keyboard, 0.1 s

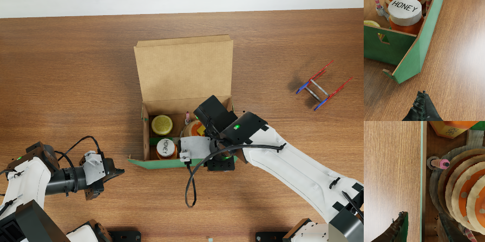R 43 772 200, -26 97 4, -6 -5 100, 26. L -190 778 162, 79 57 25, 31 -1 -95, 0. Camera 867, -3 93 36, 100 3 0

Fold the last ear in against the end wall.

R> r1 L> d2 w1
